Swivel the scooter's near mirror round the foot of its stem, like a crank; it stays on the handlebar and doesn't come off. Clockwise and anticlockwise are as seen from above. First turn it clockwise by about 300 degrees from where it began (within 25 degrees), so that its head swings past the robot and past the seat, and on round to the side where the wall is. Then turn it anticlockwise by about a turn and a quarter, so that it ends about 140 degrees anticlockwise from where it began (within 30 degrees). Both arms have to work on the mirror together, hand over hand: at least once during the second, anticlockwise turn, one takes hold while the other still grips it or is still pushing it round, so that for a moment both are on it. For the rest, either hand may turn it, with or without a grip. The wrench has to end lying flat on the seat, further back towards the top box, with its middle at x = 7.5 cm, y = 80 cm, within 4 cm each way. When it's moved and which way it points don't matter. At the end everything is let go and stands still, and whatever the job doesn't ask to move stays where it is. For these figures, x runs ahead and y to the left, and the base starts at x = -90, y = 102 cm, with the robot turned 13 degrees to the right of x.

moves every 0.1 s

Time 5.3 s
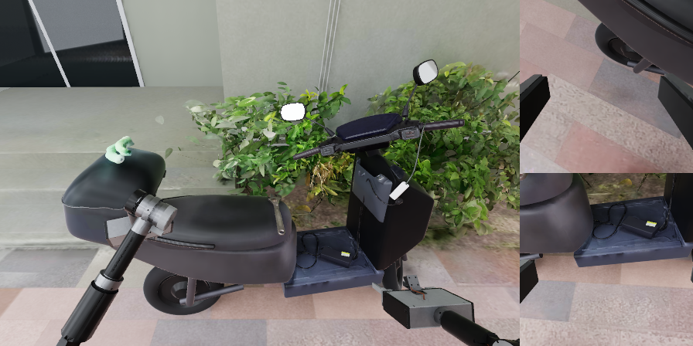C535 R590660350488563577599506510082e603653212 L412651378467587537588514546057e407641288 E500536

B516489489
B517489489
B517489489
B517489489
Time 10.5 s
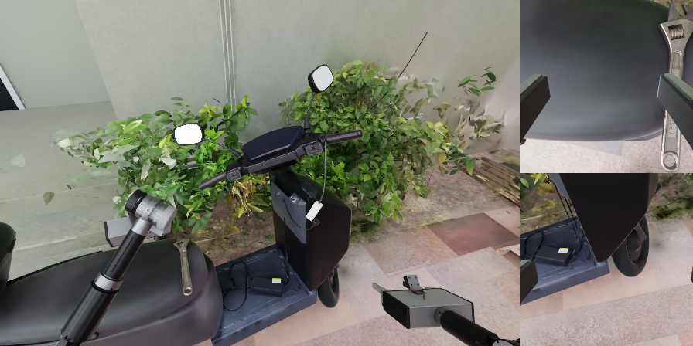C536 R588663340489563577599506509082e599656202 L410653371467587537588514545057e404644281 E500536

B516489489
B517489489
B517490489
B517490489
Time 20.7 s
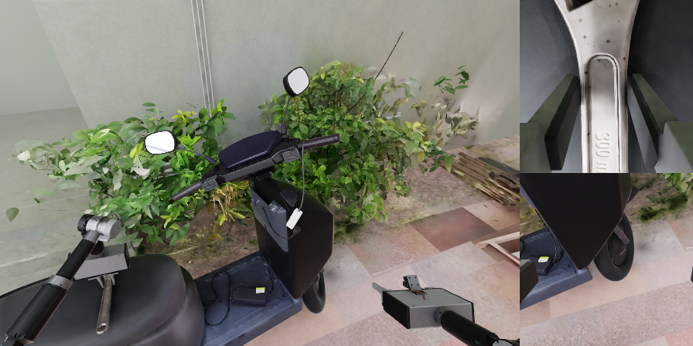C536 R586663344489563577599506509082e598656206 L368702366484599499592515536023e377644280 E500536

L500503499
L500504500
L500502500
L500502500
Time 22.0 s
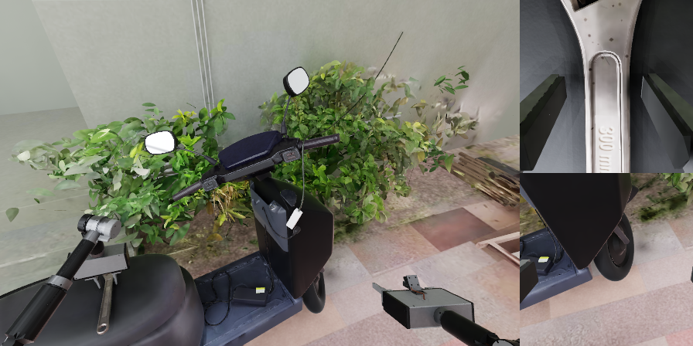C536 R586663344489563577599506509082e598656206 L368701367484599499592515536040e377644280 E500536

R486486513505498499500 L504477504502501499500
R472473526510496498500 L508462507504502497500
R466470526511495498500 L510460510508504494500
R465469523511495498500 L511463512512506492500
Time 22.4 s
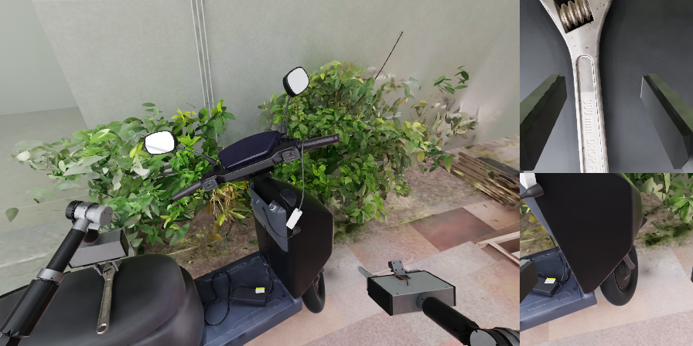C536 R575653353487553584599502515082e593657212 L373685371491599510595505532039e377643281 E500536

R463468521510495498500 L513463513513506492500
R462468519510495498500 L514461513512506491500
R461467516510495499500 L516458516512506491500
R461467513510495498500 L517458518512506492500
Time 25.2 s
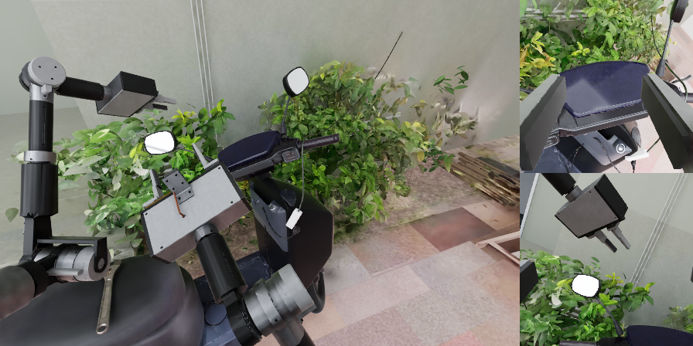C536 R457563348454481587584461537082e547643258 L431567429560542569578448465039e397603320 E500536

Re504499509
hold
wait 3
B506499497
B511498494
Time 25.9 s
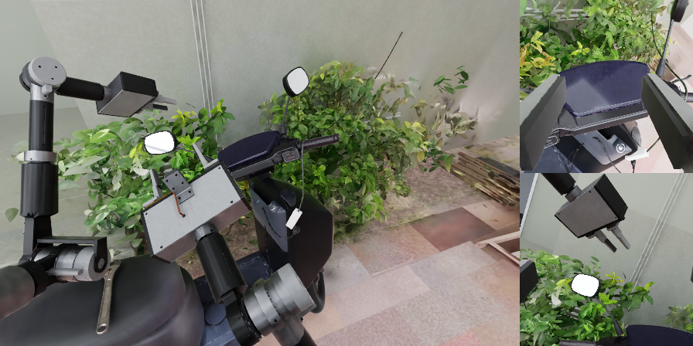C536 R457563348454481587584461537082e548643261 L431568430560542568577448465039e397602321 E500536

B515497492
B518496490
B519495490
B519495489
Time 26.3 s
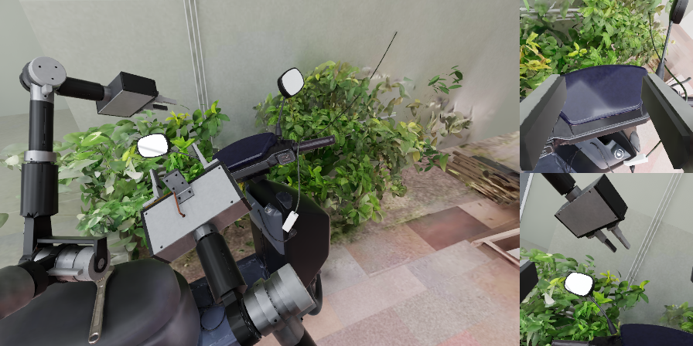C536 R458563349454481587585461536082e548643261 L433567431560542568577448464039e398602322 E500536

B519495489
B519495489
B519495489
B519495489
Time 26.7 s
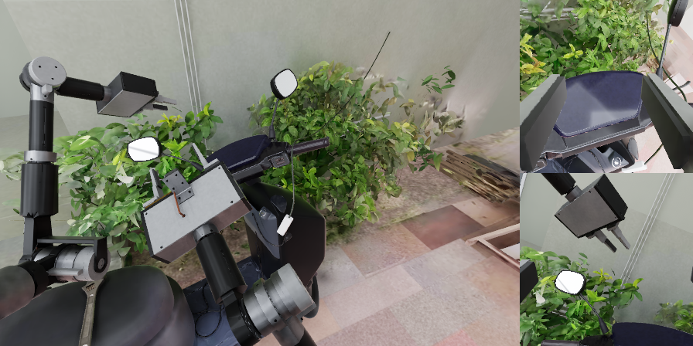C535 R462561350454481587584461537082e553641262 L437566431560542568578448465039e402601322 E500536

B519495489
B519495489
B519496489
B519496489
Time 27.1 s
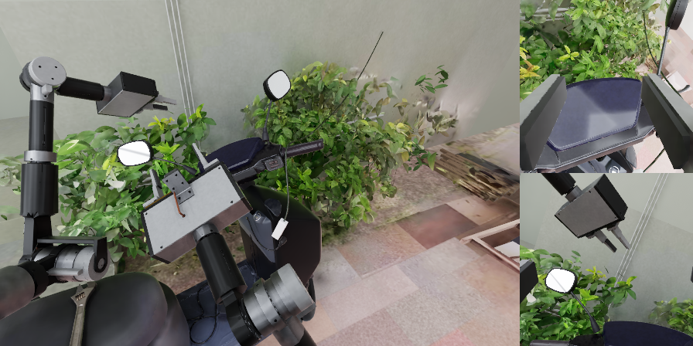C535 R459562350453481586584461537082e551642262 L433567431559542569578448465039e399602321 E500536

B519496489
B519495489
B519495489
B519495489
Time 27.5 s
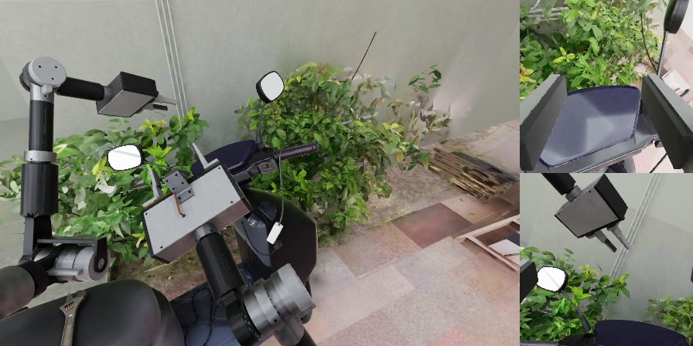C536 R458561349453481586584461537082e549641261 L432566430559542569578448465039e398600321 E500536

B519495489
B519495489
B519495489
B519496489
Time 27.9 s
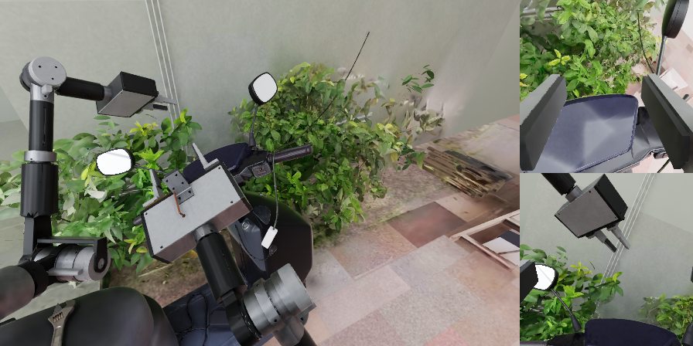C536 R460563349453481586584461537082e552643262 L434567430559542569578448465039e400602321 E500536

B519496489
B519496489
B519495489
B519495489
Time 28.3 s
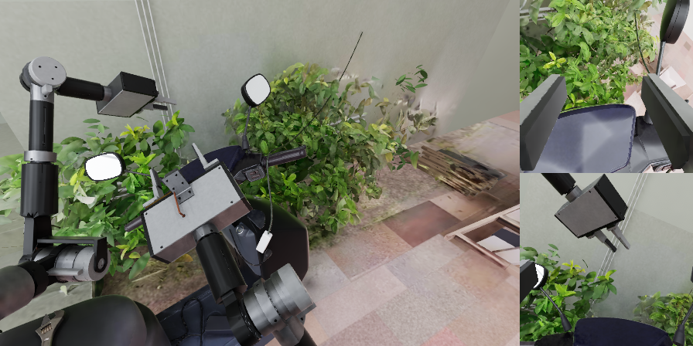C535 R460562348454481587584461537082e551643260 L435567429560542568577448465039e401602320 E500536

B519495489
B519495489
B519496489
B519496489
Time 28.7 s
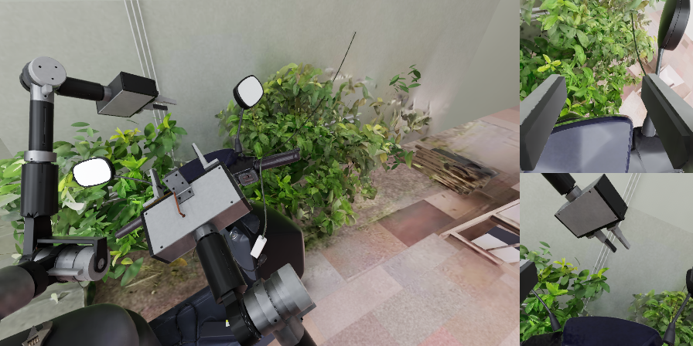C535 R461560349454481587584461537082e552640261 L435564431560542568578448465039e401599321 E500536

B520496489
B520495489
B520495489
B519495489
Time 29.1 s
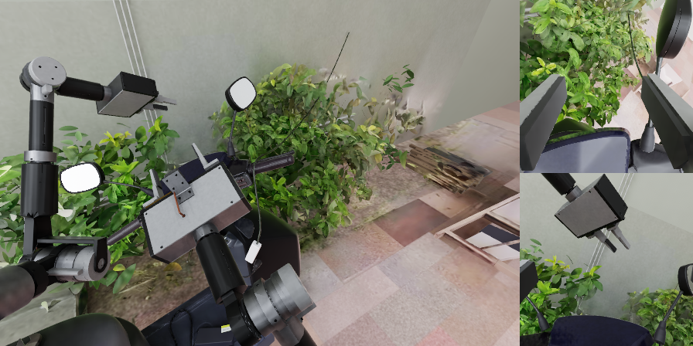C535 R458560348453481586584461537082e549640261 L433565430559542569578448465039e398600320 E500536

B519495488
B519496489
B519496489
B519496489
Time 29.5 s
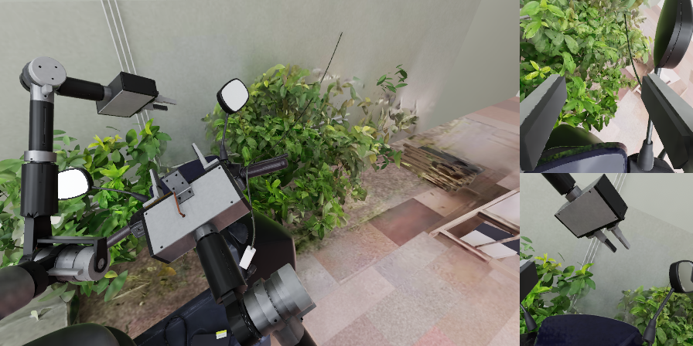C536 R463559348453481586584461537082e554639260 L437564429559542569578448465039e403599319 E500536

B519496489
B519495489
B519495489
B519495489
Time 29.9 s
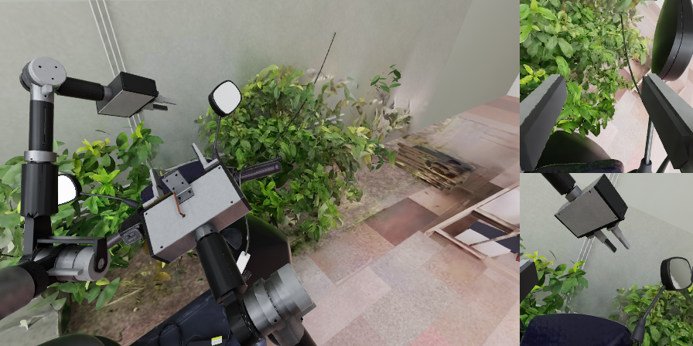C536 R457558353454481587584461537082e548639265 L432563435560542568578448465039e398598325 E500536

B519495489
B519496489
B519496489
B519496489
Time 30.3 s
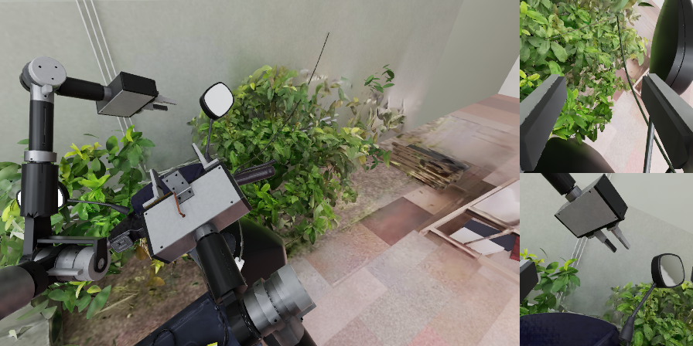C536 R460562348454481587584461536082e551642259 L435567429560542568577448464039e400602320 E500536

B519496489
B519495489
B514497492
B510498495
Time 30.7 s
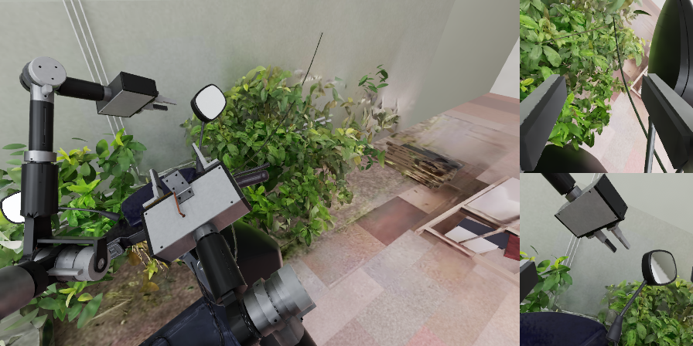C536 R456560344453481586584461537082e547640256 L430565425559542569578448465039e396600315 E500536

B505499497
hold
hold
hold
hold
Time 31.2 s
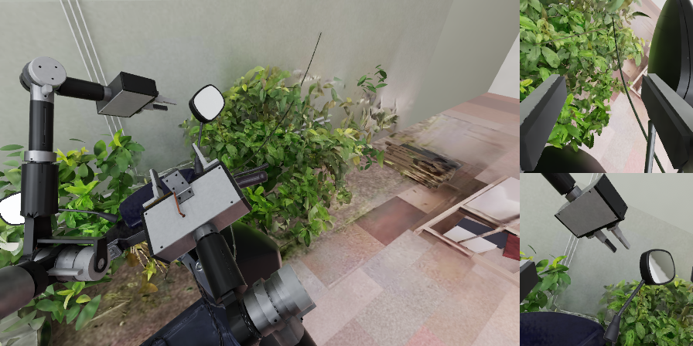C536 R456560343453481586584461537082e547640256 L430565424559542569578448465039e396600315 E500536

L504502503500500500461
L509504506500500500461
L511505507500500500489
L511506507
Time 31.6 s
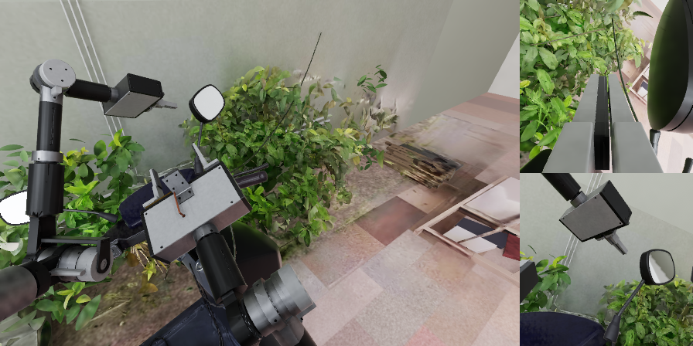C536 R456560343453481586584461537082e547640256 L433566427559542569578447465000e398600315 E500536

L510506506
L511503505e497501500
L513502504e496500500
L514502504
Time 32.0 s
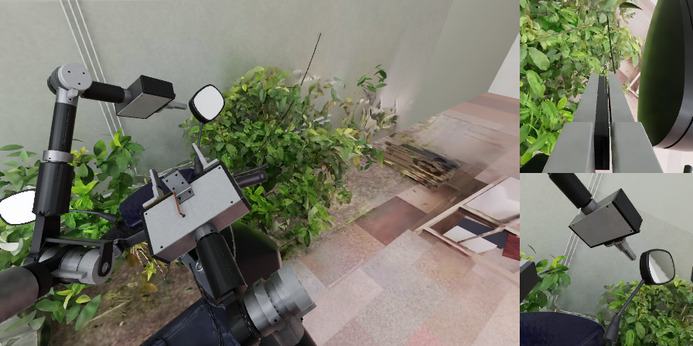C536 R456560343453481586584461537082e547640256 L439568429560542568577447465000e399600315 E500536

L512502505
L512501504
L513498501501501499500
L513495499e498499500
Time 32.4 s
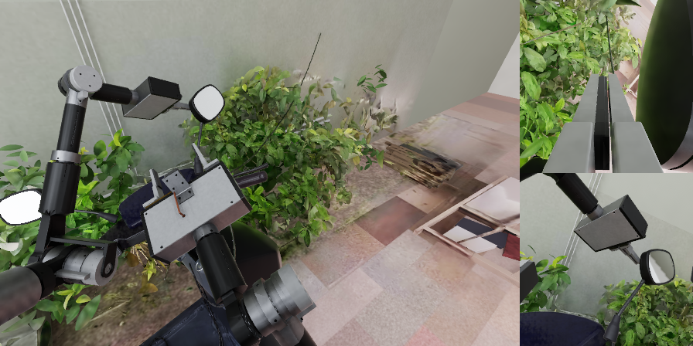C536 R456560343453481586584461537082e547640256 L443569431560542569577447465000e400599315 E500536

L512495498e496497501
L512495498
L511495498
L517490491500503500500
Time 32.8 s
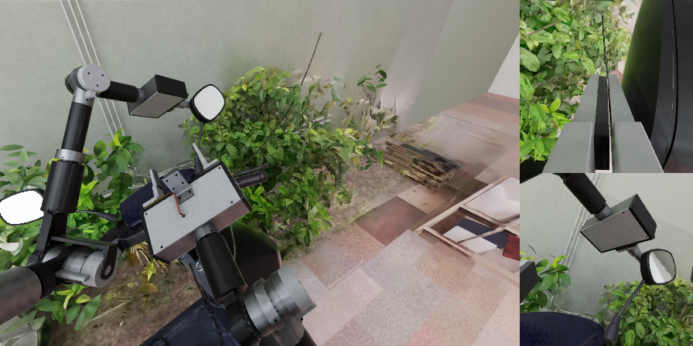C536 R456560343453481586584461537082e547640256 L448567430560542568577447464000e400599316 E500536

L523484485500504500500
L518486486500504500500e495494503
L511491489500504500500e489495502
L507493491500504501500
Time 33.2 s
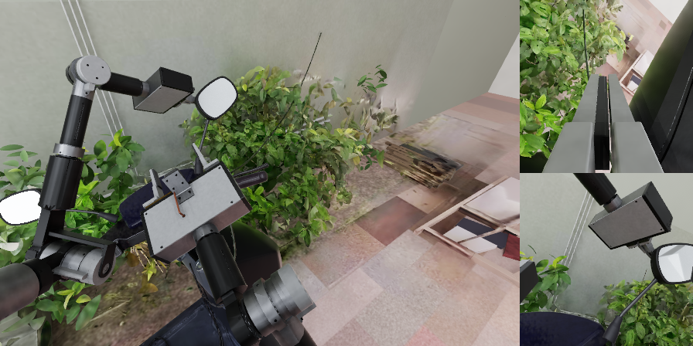C536 R456560343453481586584461537082e547640256 L455562424564542564575447460000e399597317 E500536

L508492491501504501500
L508493491501503500500
L507493490500504500500
L507493489500505500500e492494502
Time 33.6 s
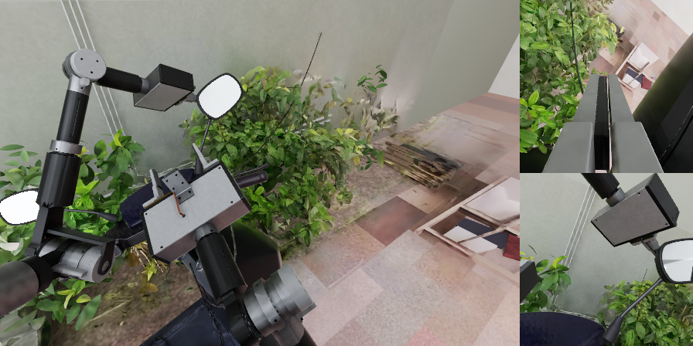C536 R456560343453481586584461537082e547640256 L458560420568542560573448455000e399595317 E500536

L506493489500505500500e491495502
L505493489500505501500
L506493489500504501500
L505493488501504500500
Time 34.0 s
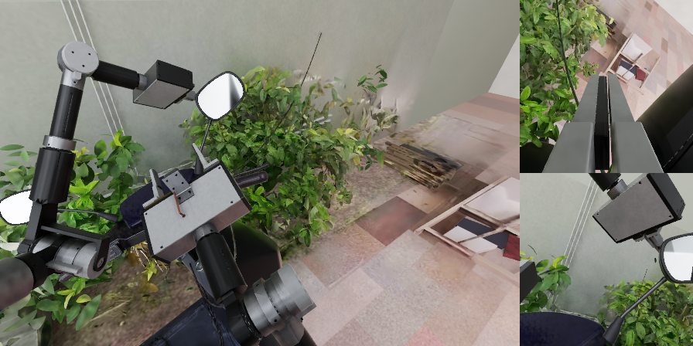C536 R456560343453481586584461537082e547640256 L460557415571543555570449450000e397594318 E500536

L504494487501505500500
L504495487500505500500
L504494487500504500500
L504494488501504500500
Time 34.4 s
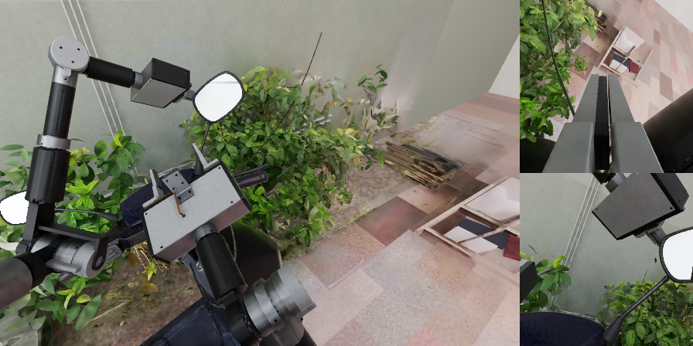C536 R456560343453481586584461537082e547640256 L461556410575543551567450445000e396593318 E500536

L503494487501504500500
L502496486500504500500
L502496486501504500500
L501496487501504500500
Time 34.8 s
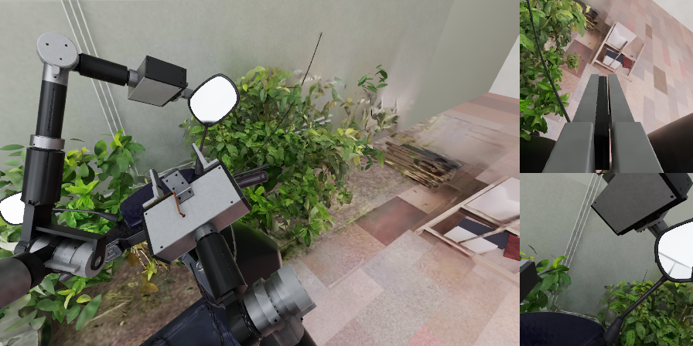C536 R456560343453481586584461537082e547640256 L462553404578542547563450440000e395594318 E500536

L501497487501504500500
L500497487501504500500
L499498486500504500500
L498498487501504501500
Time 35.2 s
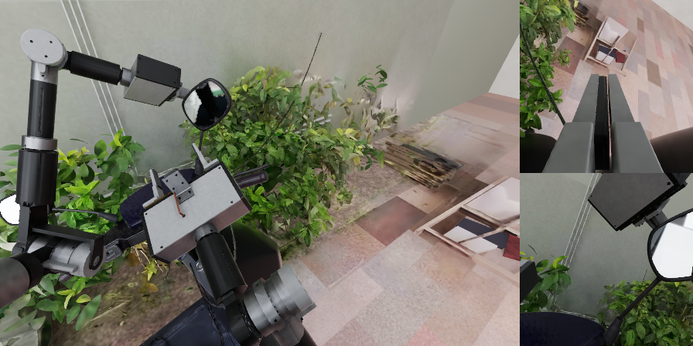C536 R456560343453481586584461537082e547640256 L462551398580542543559452436000e394594318 E500536

L498498487501504501500
L498498487501503500500
L497499487501503500500
L495500487501503500500
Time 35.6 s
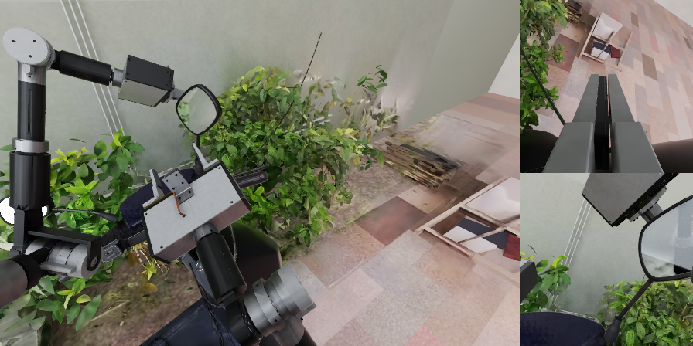C536 R456560343453481586584461537082e547640256 L461551392582542539556453432000e393595317 E500536

L495499487501503500500
L496500487501504500500
L496500488501504500500
L494501489
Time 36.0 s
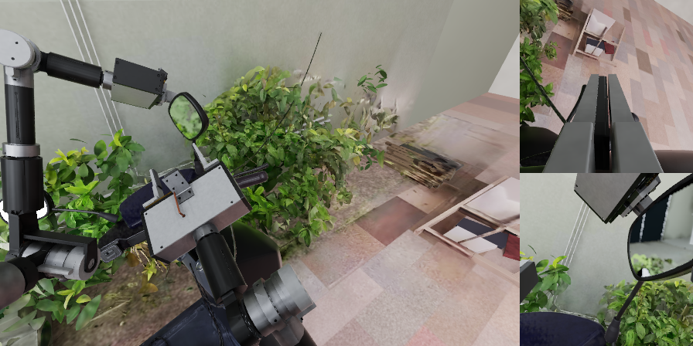C536 R456560343453481586584461537082e547640256 L459551387584541536553454428000e391597316 E500536

L493501488501502500500
L493502488501503500500
L493502489501503500500
L493502489501502500500
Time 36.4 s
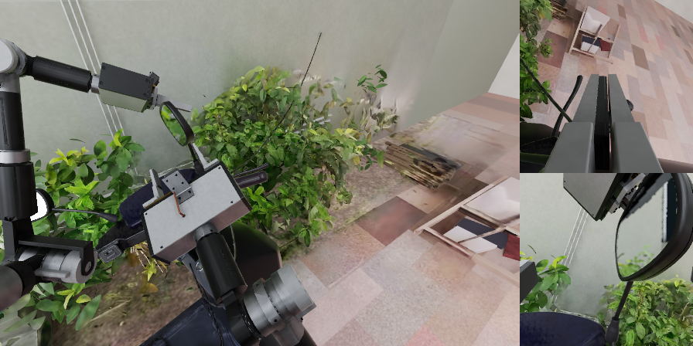C536 R456560343453481586584461537082e547640256 L456551382585540533550455426000e389599315 E500536

L493502490501502500500
L492503490501503500500
L491504490501503499500
L490504491501502499500
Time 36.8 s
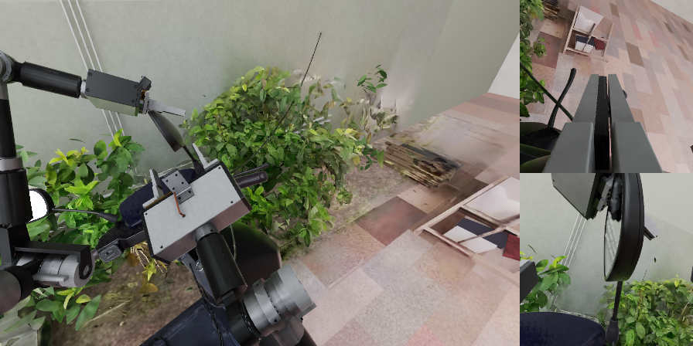C536 R456560343453481586584461537082e547640256 L453552377587539530546456423000e387601314 E500536

L491503491501502500500
L491504492501502500500
L490504493501502500500
L490505492501502500500
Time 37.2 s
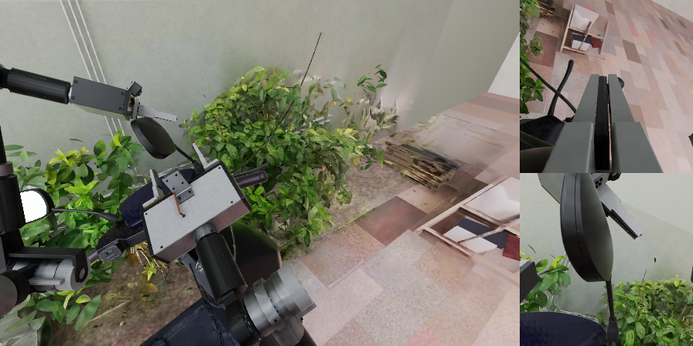C536 R456560343453481586584461537082e547640256 L449554374588538528543458420000e385603312 E500536

L489505493501502500500
L489505493
L489505494500501500500
L489505495
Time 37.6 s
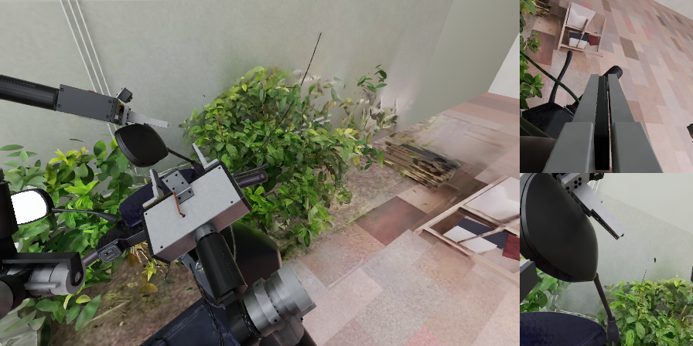C536 R456560343453481586584461537082e547640256 L445556371589538526541458419000e383605310 E500536

L488506496500501500500
L488506496
L489505496
L489506497
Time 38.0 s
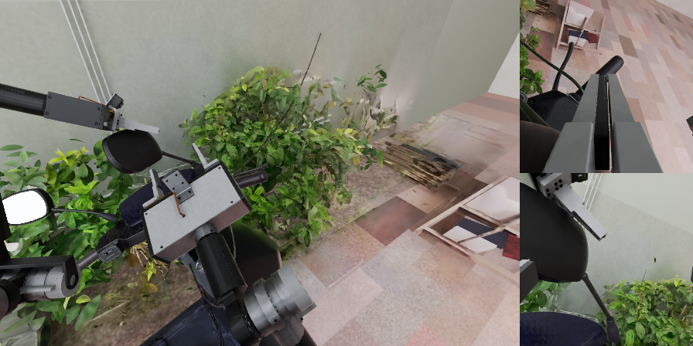C536 R456560343453481586584461537082e547640256 L440559368589538525540459418000e380608308 E500536

L488507498
L488507499
L488506499500499500500
L488506498
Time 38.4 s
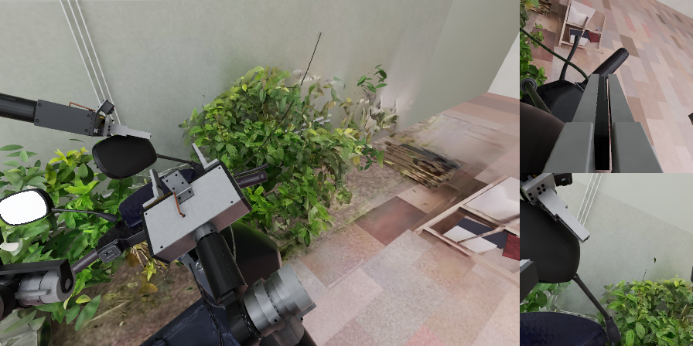C536 R456560343453481586584461537082e547640256 L435561368589538525541459419000e377610306 E500536

L488507500499498500500
L488507501499497500500
L488507501499498500500
L488508502499498500500
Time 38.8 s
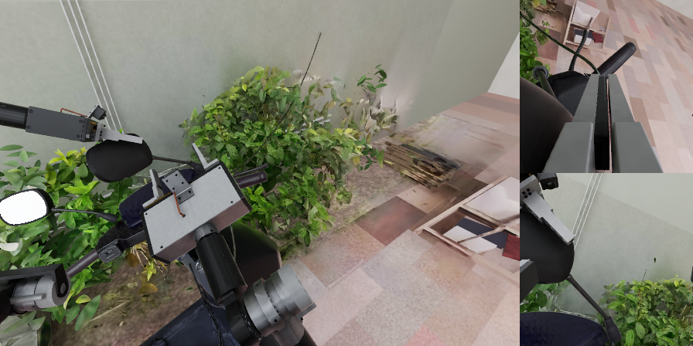C536 R456560343453481586584461537082e547640256 L430564368588538528544458420000e375612304 E500536

L489507502499498500500
L489507502499497500500
L489507504499497500500
L489508505498497500500
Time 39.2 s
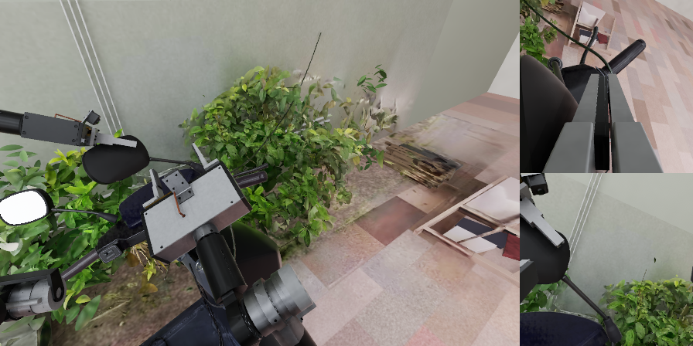C536 R456560343453481586584461537082e547640256 L425567369587539531546457423000e373614302 E500536

L489507504499497500500
L490507504499498500500
L490508505498497500500
L490508506499497500500
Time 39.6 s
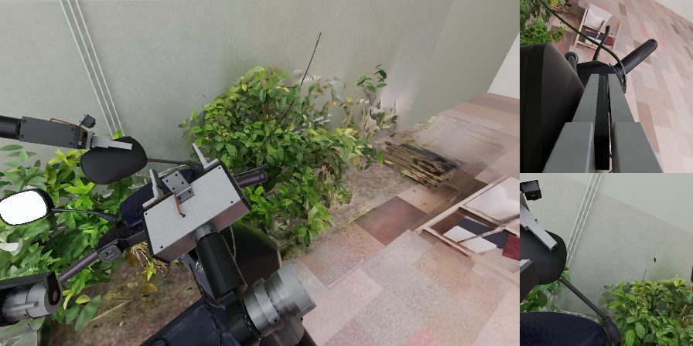C536 R456560343453481586584461537082e547640256 L421570371586539534549456425000e371615301 E500536

L490507507499497499500e502503498
L490508508498497500500e503503499
L491507507498497500500
L491507508498496499500
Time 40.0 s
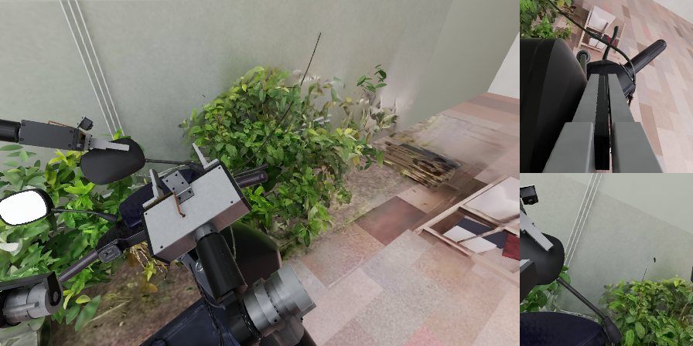C536 R456560343453481586584461537082e547640256 L418572373585538536551456426000e372616300 E500536

L491508510498495499500
L490509511497494499500
L500500500500500500500 B500500500
L500500500500500500500
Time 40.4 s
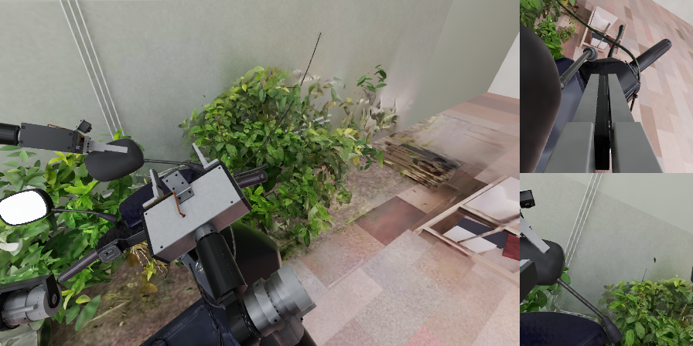C536 R456560343453481586584461537082e547640256 L416573375584538538553455428000e371617299 E500536

L492505511498495499500
L497505503
hold
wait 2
L495500504499498501500
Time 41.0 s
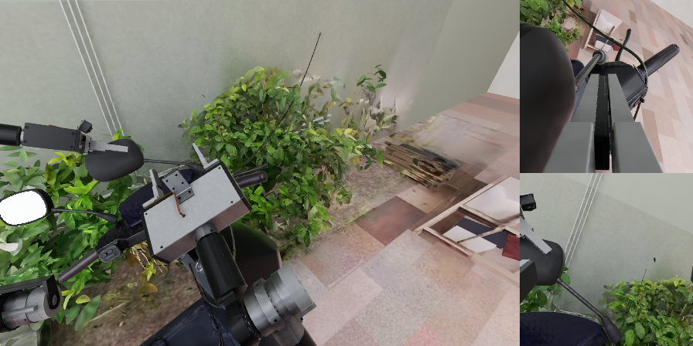C536 R456560343453481586584461537082e547640256 L414575377583539539555453431000e371617299 E500536

L491500508499497501500
L490500509499497500500
L490501509498497500500
L492500507
